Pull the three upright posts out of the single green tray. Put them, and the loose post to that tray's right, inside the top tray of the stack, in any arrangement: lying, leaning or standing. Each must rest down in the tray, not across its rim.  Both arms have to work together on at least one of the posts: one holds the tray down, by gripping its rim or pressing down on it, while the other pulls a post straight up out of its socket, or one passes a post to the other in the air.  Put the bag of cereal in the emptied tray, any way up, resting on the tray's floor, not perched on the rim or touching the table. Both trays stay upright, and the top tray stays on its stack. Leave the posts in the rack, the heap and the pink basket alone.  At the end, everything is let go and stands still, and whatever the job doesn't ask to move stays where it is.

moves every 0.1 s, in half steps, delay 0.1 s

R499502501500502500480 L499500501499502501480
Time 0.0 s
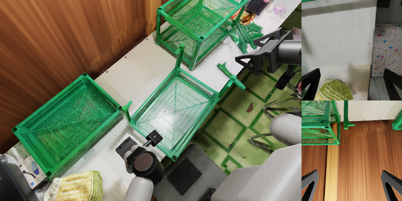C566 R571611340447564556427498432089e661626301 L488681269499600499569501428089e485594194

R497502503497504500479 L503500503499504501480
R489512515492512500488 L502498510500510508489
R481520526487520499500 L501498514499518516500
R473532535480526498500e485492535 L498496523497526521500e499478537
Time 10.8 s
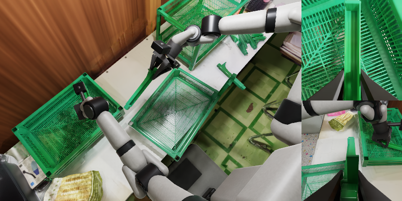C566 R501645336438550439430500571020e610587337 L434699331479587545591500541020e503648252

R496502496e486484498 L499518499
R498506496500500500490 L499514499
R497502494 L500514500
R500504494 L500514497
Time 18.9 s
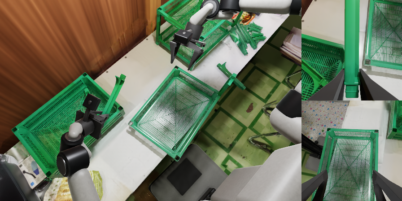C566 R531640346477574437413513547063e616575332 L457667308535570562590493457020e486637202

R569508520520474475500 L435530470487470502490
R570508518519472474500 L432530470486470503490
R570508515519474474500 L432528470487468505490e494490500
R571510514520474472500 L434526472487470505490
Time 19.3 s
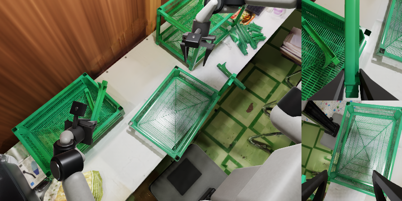C566 R545642350502584446409524534063e616571330 L444673302521576562597491477020e485636202

R571508514519474474500e486458479 L435518473487472505490
R570508515519474474500e481454477 L437520474486470503490
R569510514519484482500 L437522474487470505490
R565510508517494494500 L438522476487472505490
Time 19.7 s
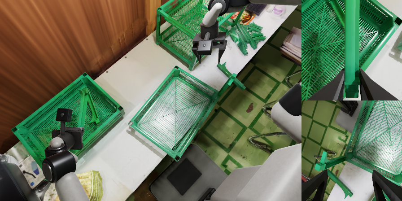C566 R559644352525588458410536522063e617564326 L432677296508581558600492498020e484635204

R567514507513512509500e554470468 L437522474487472505490
R560516506512524522500e562468459 L437520477487470505490
R557510503513526528500 L437520477487470505490
R551508503514526529500 L438520479489472503490
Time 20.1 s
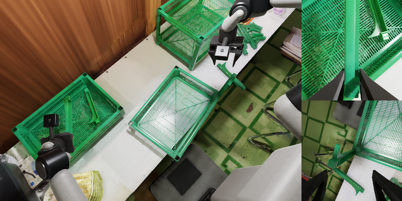C566 R574649352509592462411525539063e626559319 L419682291495586550598494519020e483634209

R551510503513526528500 L438520476489472503490
R553510505513524528500 L438520476487472505490
R543522501512520522500 L450528484489478503490
R532530497509516517500 L461534489492482503490
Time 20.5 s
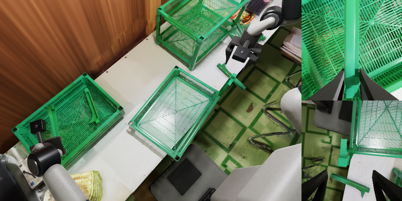C566 R585654353485594470418505557063e633555312 L408688285486590541593497538020e483634216

R509540490505508510500 L479544497496490502490
R502546489 L490546502
R494542489 L496540502
R495540490 L494532497
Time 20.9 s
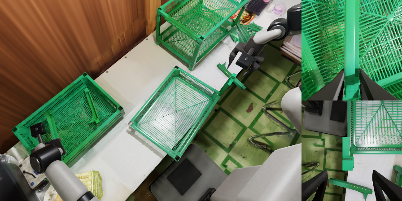C566 R585661350479594472420500560063e634555311 L406696285484591539591498541020e483635222

R495532493 L494526497
R496526496 L497524497
R497522497 L499522499
R499518499 L497518497
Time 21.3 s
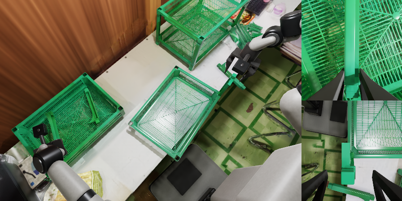C566 R584666349479594472420501560063e634558314 L405700286484590539591498541020e484636223

R499516499 L497516494
R499516499 L497514494
R499516499 L497516497
R499516499 L498518496
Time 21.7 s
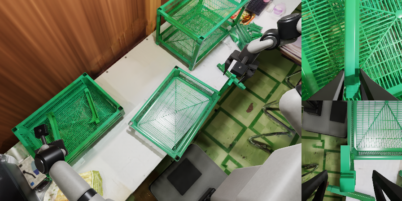C566 R584668348480594472420501560063e634559315 L405702285484590539591498541020e484636224

R500512500 L498512496
R500508500 L497506497
R501504501 L496504496
R500504503 L496504496
